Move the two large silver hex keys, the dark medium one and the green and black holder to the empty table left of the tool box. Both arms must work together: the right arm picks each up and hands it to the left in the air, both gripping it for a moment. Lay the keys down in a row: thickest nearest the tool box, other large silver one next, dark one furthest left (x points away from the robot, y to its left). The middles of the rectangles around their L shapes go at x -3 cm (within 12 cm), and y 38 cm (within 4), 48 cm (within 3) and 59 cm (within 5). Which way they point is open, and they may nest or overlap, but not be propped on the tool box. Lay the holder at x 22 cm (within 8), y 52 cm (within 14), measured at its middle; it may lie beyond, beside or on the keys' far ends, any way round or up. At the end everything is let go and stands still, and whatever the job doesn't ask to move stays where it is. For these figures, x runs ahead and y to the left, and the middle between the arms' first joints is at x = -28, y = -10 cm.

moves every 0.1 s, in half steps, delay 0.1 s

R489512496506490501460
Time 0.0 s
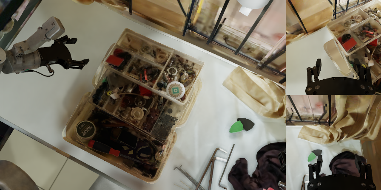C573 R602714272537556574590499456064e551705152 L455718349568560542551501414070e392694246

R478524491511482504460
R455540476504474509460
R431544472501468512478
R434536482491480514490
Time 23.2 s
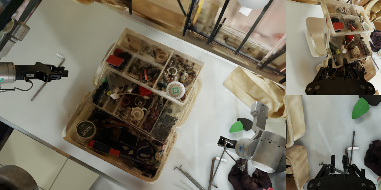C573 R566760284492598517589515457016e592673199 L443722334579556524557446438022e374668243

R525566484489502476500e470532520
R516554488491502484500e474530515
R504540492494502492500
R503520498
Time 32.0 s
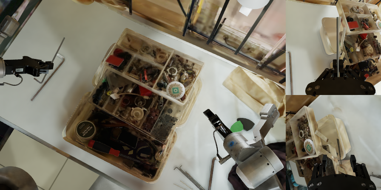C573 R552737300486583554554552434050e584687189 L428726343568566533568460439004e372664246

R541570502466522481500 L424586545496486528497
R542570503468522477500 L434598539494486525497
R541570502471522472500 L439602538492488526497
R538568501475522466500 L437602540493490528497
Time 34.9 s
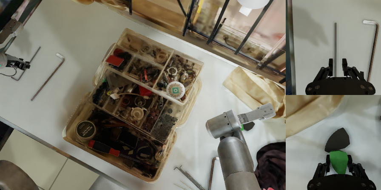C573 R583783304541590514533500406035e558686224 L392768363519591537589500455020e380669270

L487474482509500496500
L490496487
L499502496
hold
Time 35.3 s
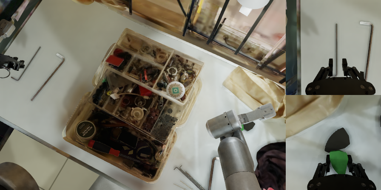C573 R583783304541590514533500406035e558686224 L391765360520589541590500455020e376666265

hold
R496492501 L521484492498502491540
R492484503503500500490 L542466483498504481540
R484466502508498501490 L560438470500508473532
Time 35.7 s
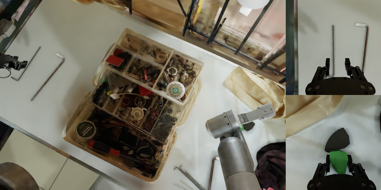C573 R581780304541590516533501406035e562686221 L397759359530586540588491453056e375665261

R480454497508496501490 L573416460500510467513
R470442493515490504490 L573406458500512467505
R460432490522488503490 L572404456502514469500
R446432478529484506490 L572404459502514473500
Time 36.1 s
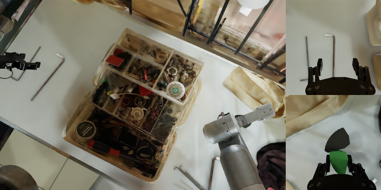C573 R576769303539588527538511408035e571688211 L412742352551577538580474446065e372662254

R432432476536480508490 L574404459504514475500
R419430468541476512490 L584414455501516472500
R408424464545474516490 L589426448498518471500
R406420461544472519490 L601462442489516466500e509526486
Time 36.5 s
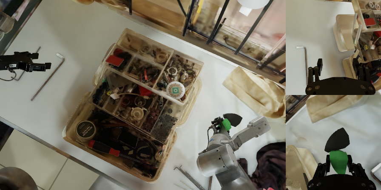C573 R557750298522575562552545427035e581689190 L432723341572563529564456437065e372664247

R407420462543474520490 L610492437480512460500e513540498
R407428472544476522490 L618506437472510456500
R406438481545476524490 L618508437470512457500
R406452488544478522490 L613504438469512458500
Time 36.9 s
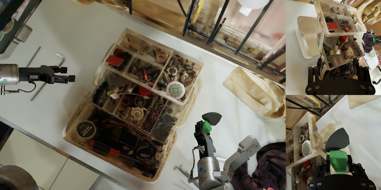C573 R537734295498550587553574458035e583690175 L455724327590541513541428445065e375671247

R405460494543478520490 L612496439468512457500
R403464498544476519490e464530469 L608490437468512457500e533558510
R407468500546478518490e457536480 L603484438466512458500e538562504
R407470500545478516490 L598472441466510458500
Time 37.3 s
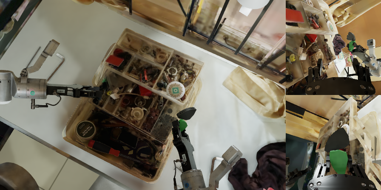C573 R520725295479520596547588492035e579694170 L474722315599517499515409461065e380679250

R407468500545476514490 L593470440466512461500
R423474498538480511490 L576474448468510467500
R436480498532484509490 L562476459474510472500
R456486498524488505490 L541482472481508482500
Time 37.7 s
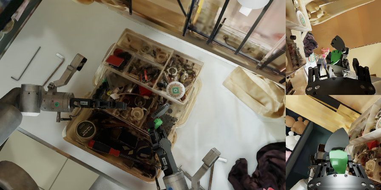C573 R504719295464489593538589525035e572699172 L490717305599492491490402482065e387688250

R470490497517490502490 L528486481486504488500
R486496498507496500490 L514494492494502495500
R494500499e490506497 L505498496
hold
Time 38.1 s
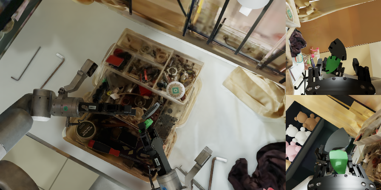C573 R500718294461482590537587533035e569701174 L493715302599486490485402488065e389691249

hold
hold
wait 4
L522498496499500498500
L545494494
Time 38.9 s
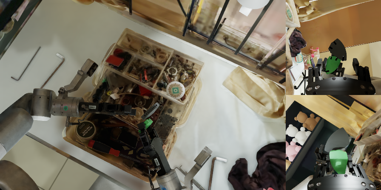C573 R500717294461482590537587533035e569701173 L495715302599486490485402488065e390692249

L554490492
L552488493
L539490496e514512509
L529490498e507504512
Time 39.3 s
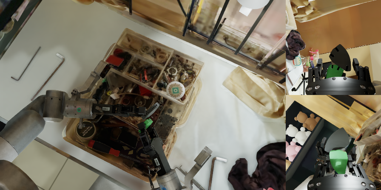C573 R500717294461482590537587533035e569701173 L505714301598485490484402489065e394695250

L519496498
L512496499
L504498499500500497460
L503498500500500497460
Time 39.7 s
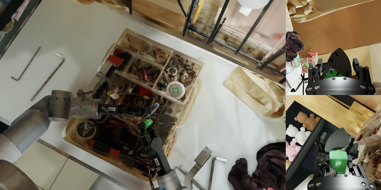C573 R500717294461482590537587533035e569701173 L507713300598485489484402489053e395696251

L501500502500500500460
L501502502500500500460
L501502502500498500460
L500502500500498500460
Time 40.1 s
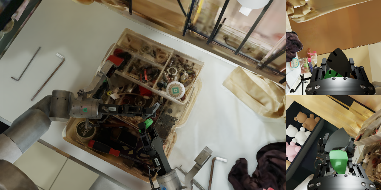C573 R500718294461483590537587533035e569701173 L507713301598484489483402489047e395696251

hold
hold
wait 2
R499500498501500502518
R499500498501500502518
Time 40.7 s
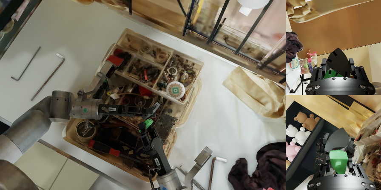C573 R500718294461482590537587533036e569701172 L507713300598484490483402489047e395696251

R512510486494498499515 L476510511504500505490
R529524476486500498500 L453516520507498510490
R553542470474498495500 L422534546516492525490
R563554468464496492500 L403546560524490535490
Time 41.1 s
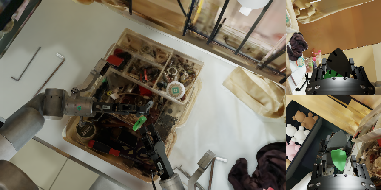C573 R503721290458491591536590525052e573698169 L499717305599494492493402482047e390691252

R568550471462496486500 L398544571528490541490
R561544474461492484500 L402538576530490543490
R554538472463490480471 L401524582532490543490
R554536469464490479471e535456476 L401516584532490543490
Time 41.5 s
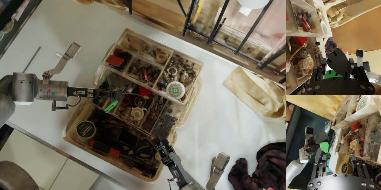C573 R514732283454522586545589501042e583689163 L478726322597526502525411462047e382681254

R548538471466490478481e528464484 L402500586532492543490
R548540474465492476495 L405490586534492542490
R546540478466490475500 L409476588536494541490
R548540481469490476500 L413466590534494539490
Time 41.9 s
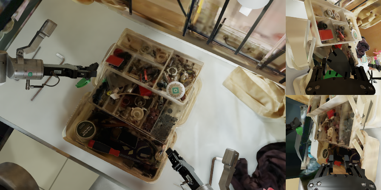C573 R522741276453551572560579483023e589682162 L457726340583552518553435445047e377672257

R553538480470492473500 L426476598526490535490e498482527
R558536477471492472500 L438494604520486533490
R558534474471490472500 L467538600505480524490
R560536473470490470500 L494578585491476514490
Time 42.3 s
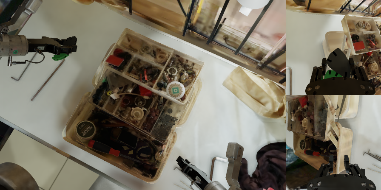C573 R532749270460575553575560472023e592679167 L444727361565567534572458445047e378669265

R552538476473490470500 L508602571485480514490
R546542478473488470500e498510534 L516602568486486518490
R545544476473488470500e493514538 L516594571491490524490
R543540480476488471500 L514588572495490526490e588558567
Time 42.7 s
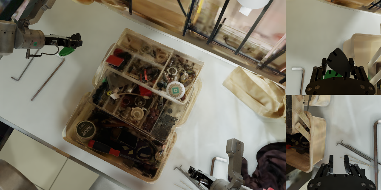C573 R543759263477593530590532471023e593679174 L442754376546582534586469460047e391675281

R552538479478488467500 L520586567499492528490e595560556
R558536481479488466500 L524586562503494530490
R555540486481490472500 L522560556506496528490
R548546494486492478500 L517538552508498527490
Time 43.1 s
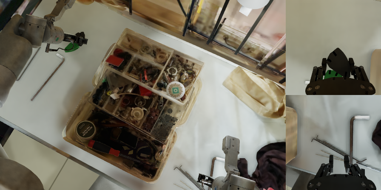C573 R552766259495599516597509476023e592680181 L443770386526589537592489463047e405683290

R535540496491496484500 L510516543507500520490
R523532498496500491500 L508504531507500512490
R513516500 L504498519504500505490
R506506498 L506498505
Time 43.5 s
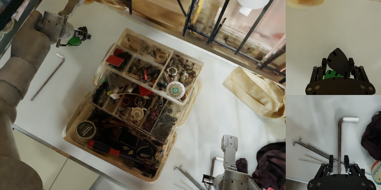C573 R557772259502599513598501478023e590681184 L443773392515590541593501463047e413684294

R503502498 L504496502
R503502498
R503502498
R504502499
R504502499
hold
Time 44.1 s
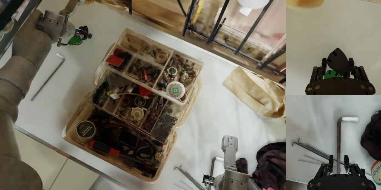C573 R557772259502599513597501478023e590681185 L444772392516590541593500463047e415684295

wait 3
R501520502493498500500 L500518500
R504540502486496501500 L500534500
R499546506491496502500 L502538496
R499544506 L503532498
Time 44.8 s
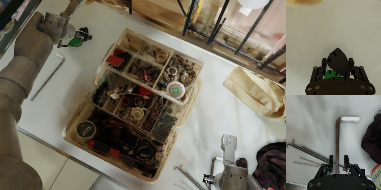C573 R558779259501600507598500479023e588683188 L444777392516590541593500463047e417685295

R498538501 L503524500
R497528500 L503516500
R496518501 L503504500503500500517
R497514500 L502498499501500502517
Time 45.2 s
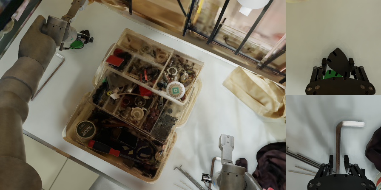C573 R558785259501600507598500479023e586685190 L444780392516590541593500463054e419685296

R498508501500500500491 L497490500500500500514
R498504501500500500491 L496482501
R496504501500500500494 L492458496
R496504501 L490438490
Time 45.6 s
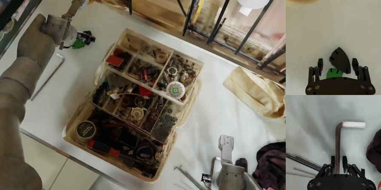C573 R558786259501600507598500478015e586685190 L445775392516590541593500463063e415685294

R498504501500498500486 L484436492510500497500
R498504501500498500486 L487444492520500493500
R499502498499500498492 L487474490512500499500
R499502498499500498492 L488498491
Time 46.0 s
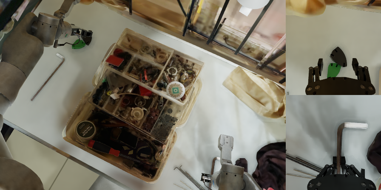C573 R558786260502600507598500479009e586685191 L443764391519585548593500463063e405684289

R499502498500500500492 L496502498
L497502500
hold
hold
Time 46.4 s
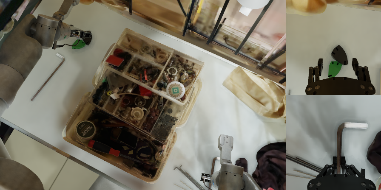C573 R558786260502600507598500479009e585685191 L443764391518586548593501463063e404684288

hold
hold
hold
R497488500501500502492 L501486482497502490469
R497474500501500504492 L501472464494502479469
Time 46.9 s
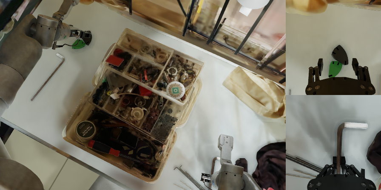C573 R557786259501600507598500479009e586685190 L444763389522585547593497463052e401682286

R497446502503500508492 L492440446494506469480
R499426508507502510492 L493414428495510464500
R489406518512502519492 L485402426500514470500
R481394524513502528492 L487406422502518473500
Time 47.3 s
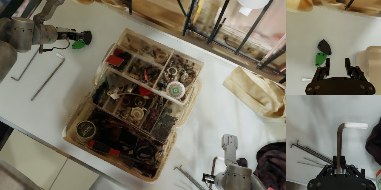C573 R555773260491599510597511478009e590680186 L445746377546577544586472457033e387675277

R476390535516504531492 L487408420503522478500
R474394539518504531492 L488410417504524482500e455472426
R470396540520502533492 L502420409501526482500e470488430
R470396540518502534492 L517432402498528477500
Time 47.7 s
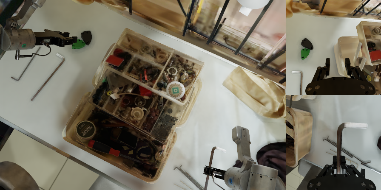C573 R547749268464590523589541479009e595674180 L446723358569565533568459440033e377667264

R467396542519502536492 L544472399486524471500
R464398545519502536492 L566506401474516465500
R454414549519502538492 L581522402467514462500
R449428556518504541492 L585522406466512461500
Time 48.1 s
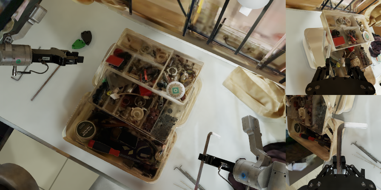C573 R539731276444575534576564484009e596674179 L457723340584551516550436442033e376669258

R442448563516504541492 L586512411467510460500
R437460570517504542492 L585504414467510460500e522550486
R431464574517504542492 L583492418467510460500e528554484
R432468576517506542492e466536548 L581482422466508458500
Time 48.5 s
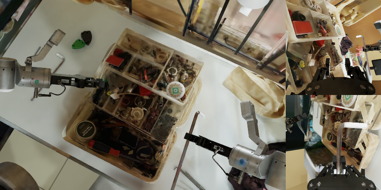C573 R527722290425550544552585492009e591680185 L475723322596526499524413458033e379676256

R429464578520504543492e460538553 L574474425466508458500
R429468576520502540492 L570472427466508458500
R438470567520502533492 L558472441471506464500
R446474555518502527492 L547474452476506471500
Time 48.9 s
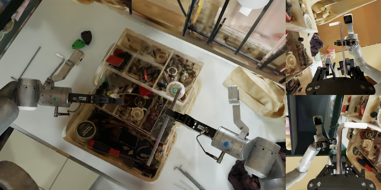C573 R513715305416520551526596505009e583687194 L488718307600497491495402479033e385685253

R463480538513502520492 L532478469483504480500
R474486525510500513492 L522486479488502487500
R487492512505500506492 L512492489494502492500
R494494505 L505496496
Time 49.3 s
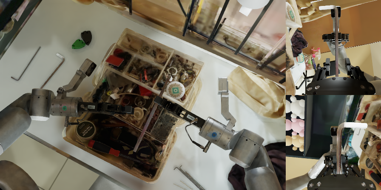C573 R508712310415508552516598511009e577690200 L493715302598486490485402489033e388689251

R500496503
R500496503
R500496503
R498496501
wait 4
L523496498
L546494495
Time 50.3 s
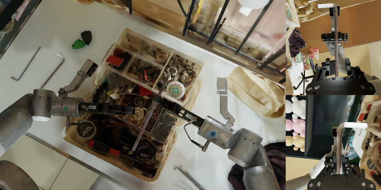C573 R507712311415507552516598511009e577690200 L496715302599486490485402489033e390691251

L555488494
L555488494
L542490496
L530492497
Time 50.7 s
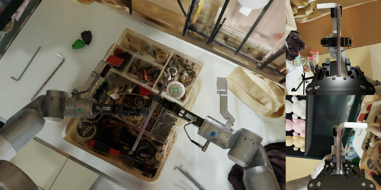C573 R507712311415507552516598512009e577690200 L505714301598486490484402489033e393694251

L519494498
L510496497
L504498499500498500468
L503498500500498500468
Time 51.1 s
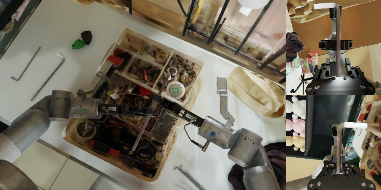C573 R507712311415507552516598512009e577690200 L507713301598485490484402489020e395696251

L500498500500498500480
L498500501500498500492
L500500503500500500492
L501500502500500500492
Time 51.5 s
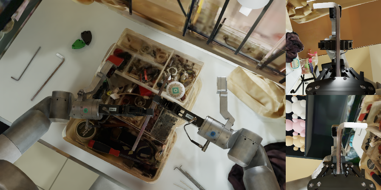C573 R507712311415507552516598512009e577690200 L507713301598485490484402489009e395695251

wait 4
R502500499500500500518
R503500498500500500518
R525500486498502497514 L473508508505498504492
R546500475497504492500 L449514516509496508492
R581500452494508482500 L416530535517490522492
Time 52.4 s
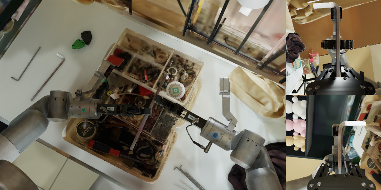C573 R512711308416509553517598511025e581688195 L503715303599488492487402485009e391692250

R602498433491512474500 L393540548527486532492
R615498424488514467500 L385538554532486539492
R610498420482516463500 L390534553531486542492
R592496429483514468500e535454414 L388526554532488543492
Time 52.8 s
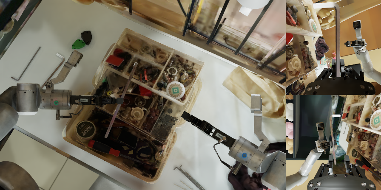C573 R533710294426532559538592498025e590681179 L481723314599515503515408464009e381681248

R577494440486510471500e522460433 L387518552532490546492
R552498456490506480500 L385508554532492546492
R538498471493504488500 L387500552532492543492e478458474
R519500486495502494500 L388490554532494543492e484464475
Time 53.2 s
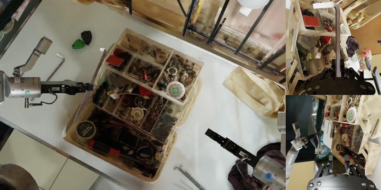C573 R544709284434547559551586489025e595674168 L457725326588544517546429446009e375670245

R509502496 L388482554531494544492
L402508549524494549492
L416536541517494550492
L452580519505496544492
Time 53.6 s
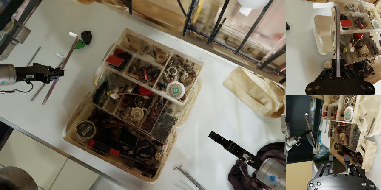C573 R545709284435548559552585488025e596673166 L436728337567567531568461438009e373665243

L480616503495496536492
L497632492491498534492
L501630494495500536492e518540541
L504616495496502535492e523544538
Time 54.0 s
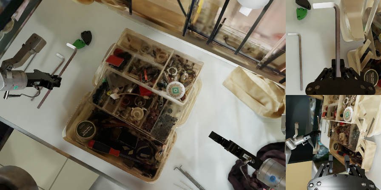C573 R545709284435548559552585488025e596673166 L431757336541586530579482442009e374668250

L506604495498502531492
L500586500503504530492
L496572498502504529492
L500554503501504514492
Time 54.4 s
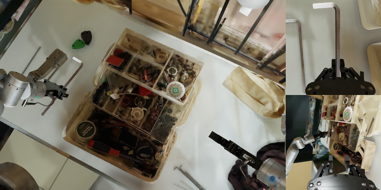C573 R545709284435548559552585488025e596673166 L430775336523592530580500440009e378675256

L505542504
L501536502
L504532499
L503522500
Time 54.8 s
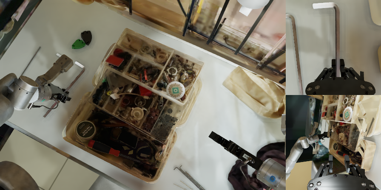C573 R545709284435548559552585488025e596673166 L430782336522593530580500440009e381678258

L503514500
L503504500500500500517
L503496500500500500517
L501486502500500500513
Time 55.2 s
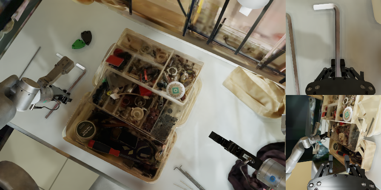C573 R545709284435548559552585488025e596673166 L431782336523592531580500440023e381679258

L500480500
Re506490501 L495456496
Re506490501 L491434492
L488418491506502498500
